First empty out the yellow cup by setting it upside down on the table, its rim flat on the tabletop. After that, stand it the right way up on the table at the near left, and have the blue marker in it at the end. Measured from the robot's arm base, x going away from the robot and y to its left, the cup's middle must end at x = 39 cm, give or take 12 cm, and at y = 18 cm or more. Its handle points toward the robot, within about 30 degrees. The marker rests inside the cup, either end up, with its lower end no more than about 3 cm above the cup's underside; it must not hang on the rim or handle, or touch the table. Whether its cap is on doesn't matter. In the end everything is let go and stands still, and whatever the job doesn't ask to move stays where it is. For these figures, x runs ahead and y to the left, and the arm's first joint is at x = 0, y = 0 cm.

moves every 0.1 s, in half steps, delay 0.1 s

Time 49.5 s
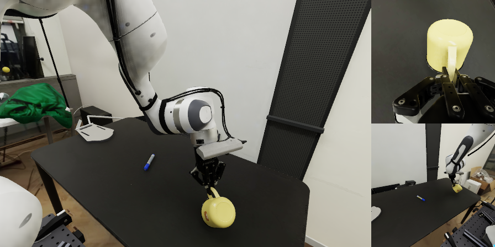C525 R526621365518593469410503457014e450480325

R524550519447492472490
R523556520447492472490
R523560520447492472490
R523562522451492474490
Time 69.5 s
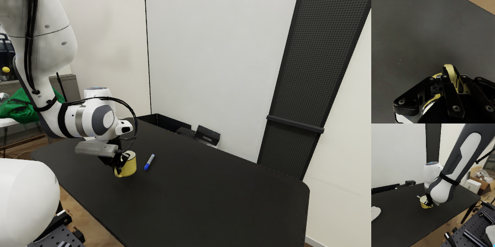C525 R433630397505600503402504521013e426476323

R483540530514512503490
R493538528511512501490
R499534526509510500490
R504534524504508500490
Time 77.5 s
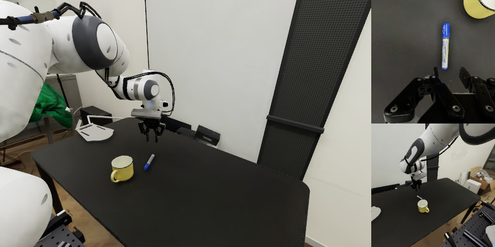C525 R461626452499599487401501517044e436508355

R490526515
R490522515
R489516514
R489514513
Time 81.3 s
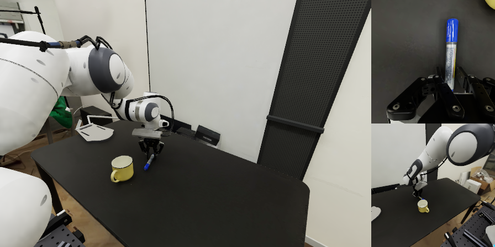C525 R459651449498598483401501516035e437523361

R497506514
R499506511
R499506506
R500504504
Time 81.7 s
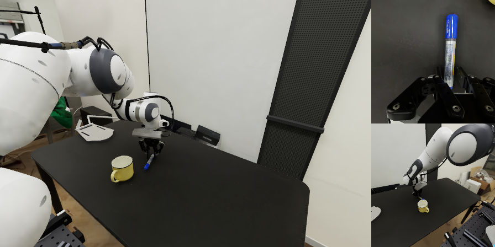C525 R459651451498599484401500516035e437523361

hold
hold
hold
hold
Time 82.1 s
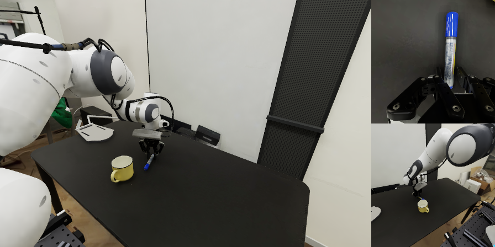C525 R459652452497599485401500516035e438524361

hold
R501498498498500499464
R501498498498500499465
R501498498498500499468
R500500496498500499479
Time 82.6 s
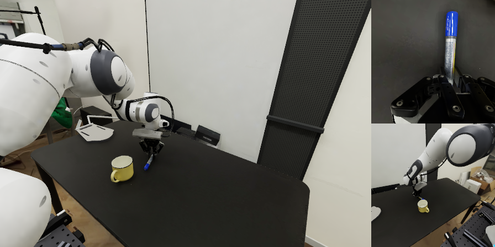C525 R459652452497599485401500516019e438524361

R500500496498500499484
R500500496498500499484
R500500496498500499484
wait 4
R501478498
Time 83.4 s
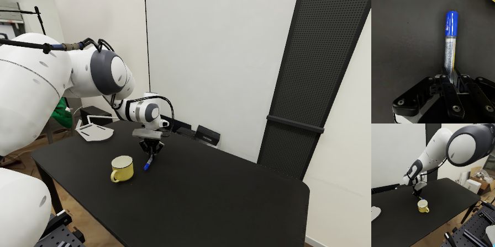C525 R459652452497599485401500516016e438524361

R498456499502498501490
R491422500507492503490
R482392496513486506490
R465370485519476511490
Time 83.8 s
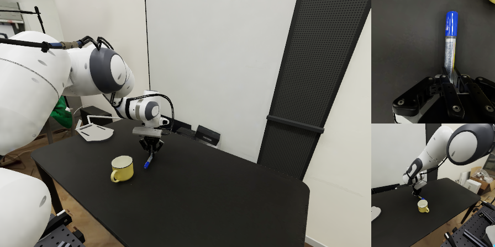C525 R459648453497599486401499514016e438521360

R450362476526468515490
R440370464533464518490
R435384455536462522490
R436400444536462522490
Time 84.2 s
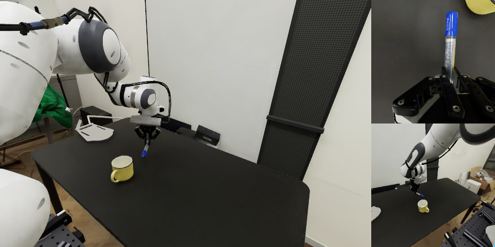C525 R452630455492600497400492498016e438507353

R439410442537462520490
R443418439539462521490
R445424440540462519490
R450428438540462517490
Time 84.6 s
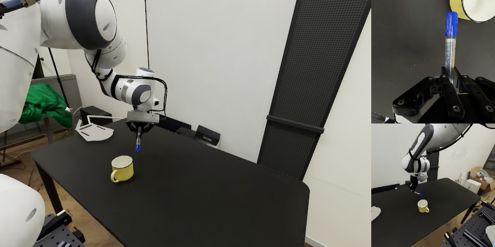C525 R442618451479597512405482476016e441493343

R455432436540462515490
R461438434540462515490
R463442433538462514490
R470448434539464512490
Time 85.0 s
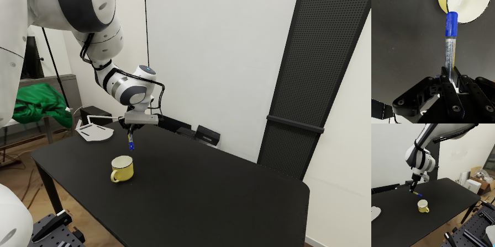C525 R433609446463590523415477453016e445485334

R472452433539464510490
R475458432539464510490
R476464431539464512490
R477468429537464511490
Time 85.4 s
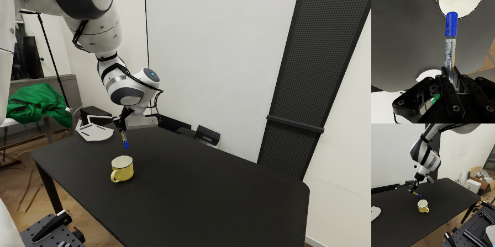C525 R427603439449580532428481433016e448481326

R481472429537464511490
R484480428537464511490
R484486428538464514490
R491508431534466512490
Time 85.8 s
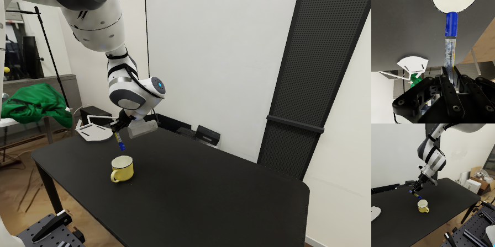C525 R422600431435568533445489417016e450479322

R496526436532470511490
R505550453523482507490
R508568470513492504490
R511580483506498501490
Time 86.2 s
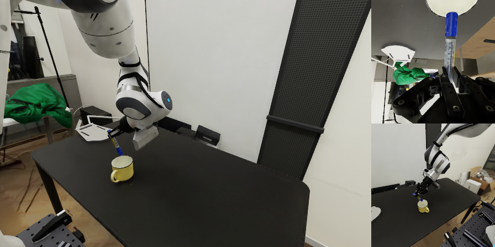C525 R421603423426560532459498409016e455480322

R513586491
R516566499
R518560504504504497490
R520556505504504495490
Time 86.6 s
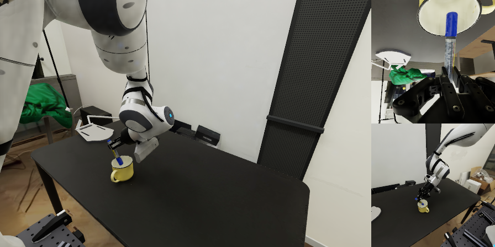C525 R421614420424558531461498408016e461485326

R522554506503504495490
R520550505503506495490
R518544504503504495490
R515540505501504494490
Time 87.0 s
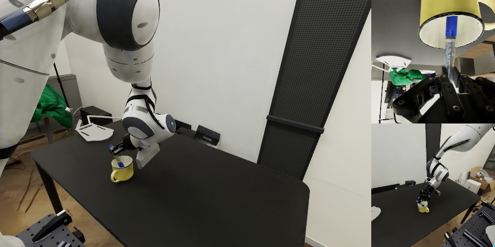C525 R422620420424557531461499408016e465489329

R515534505501504494490
R515528505501504494490
R516528503501504494490
R515528501501504494490
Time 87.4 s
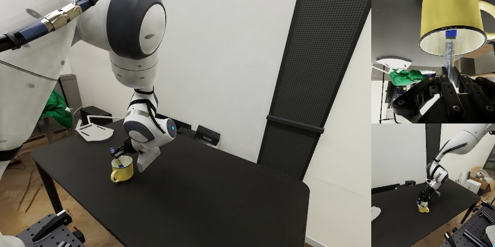C525 R422624421424556532461498408016e467492331

R515530501501504494490
R513526500501504494490
R513522502501504494490e507508503
R513516502502504492490
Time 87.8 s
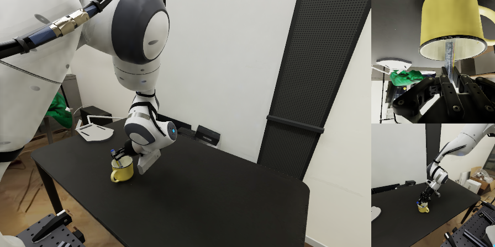C525 R423626420424556532461498408016e468494331

R512512503502504492490
R512508503501502494490
R510508503501502494490
R508506502
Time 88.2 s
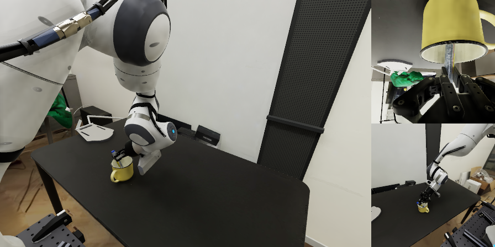C525 R423627421425557532460499408016e468494332

R504504500
hold
hold
hold
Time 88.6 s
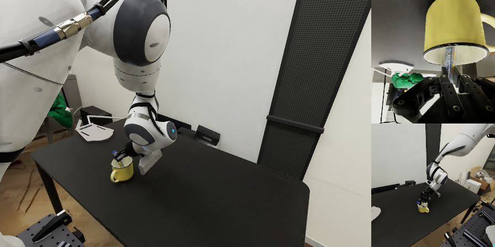C525 R424628421426558533460500408016e468494332

hold
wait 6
R500500496500500500516
R499500497500500500516
R501500498500500500516
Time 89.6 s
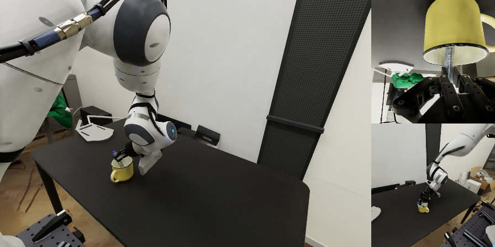C525 R424628421426558533460500408020e468494332

R501500498500500500508
hold
hold
hold
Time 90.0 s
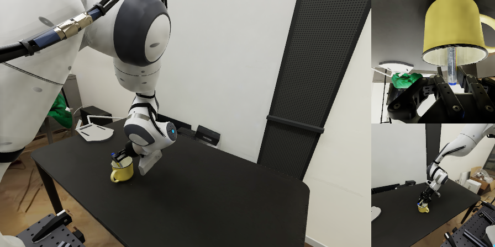C525 R424628421426558533460500409032e468494332

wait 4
R508486497
R516474494
R528450487
R536428480
R543400472497498501514
R546382465496498500514
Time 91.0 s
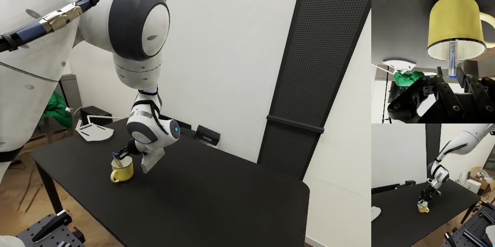C525 R428623421426557535458502409034e467491328

R543378463495498497538
R537380460493496497528
R525398461491496496540
R517414464491496496533
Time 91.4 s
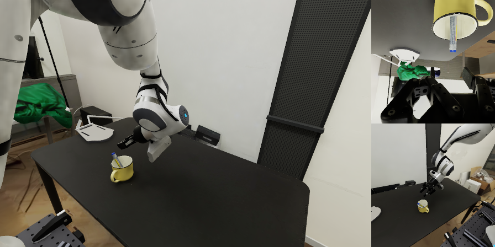C525 R436606419426556537457503410060e462482320

R509444469490496497523
R502470472492496498514
R500486478491496500500
R498494481493496501500
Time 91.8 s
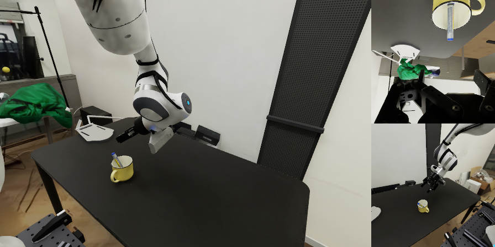C525 R437598417427558536458503410088e456477314

R499496484493496501500
R500494487493496501500
R500494491494496499500
R502492496
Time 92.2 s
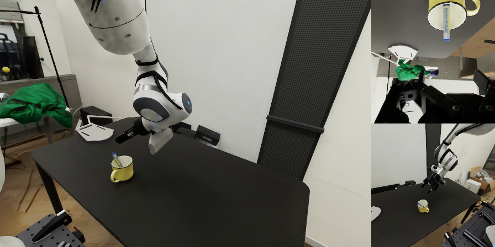C525 R437598415426558534459501409088e455476314

R502494501
R503494504
R503498504
hold
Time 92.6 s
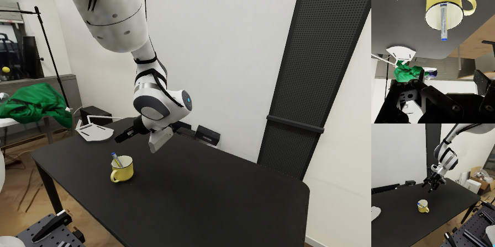C525 R437597415426559533459500409088e455476313

hold
hold
hold
R498502504
R498502504
R498502504
R498502504
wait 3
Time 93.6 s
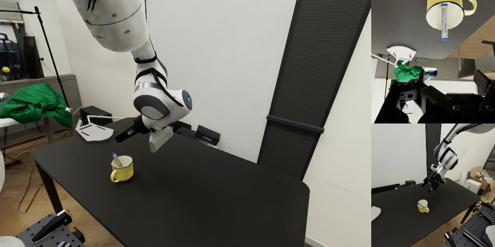C525 R437597415426559533460500409088e454476313

hold
hold
hold
hold
hold
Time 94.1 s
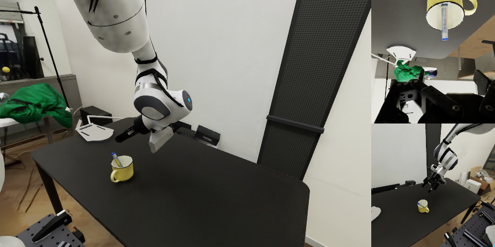C525 R437597415426559533460500409088e455476314

hold
hold
hold
hold
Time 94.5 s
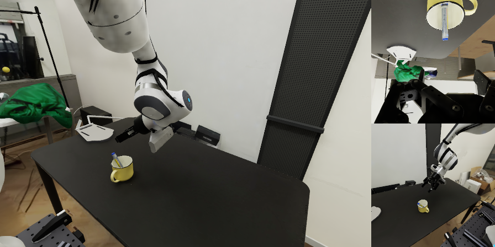C525 R437597415426559533460500409088e455476314

hold
hold
hold
hold
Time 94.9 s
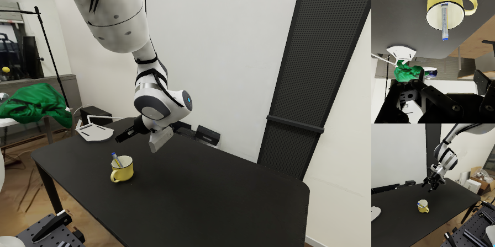C525 R437597415426559533460500409088e455476314

hold
hold
hold
hold
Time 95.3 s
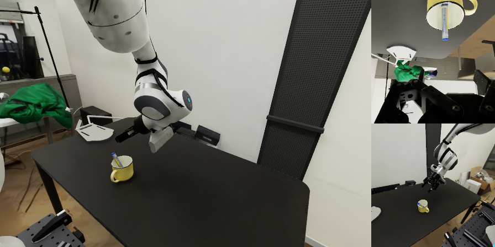C525 R437597415426559533460500409088e455476314

done
